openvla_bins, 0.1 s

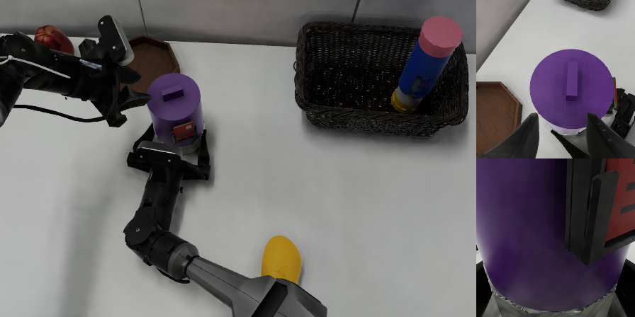R -107 -45 1039, 17 -82 55, 99 16 -7, 89. L -154 -108 887, 60 4 80, 40 85 -34, 34. Camera 951, 0 -41 -91

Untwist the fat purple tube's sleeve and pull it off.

128 128 128 128 128 128 198 130 128 129 128 130 129 83
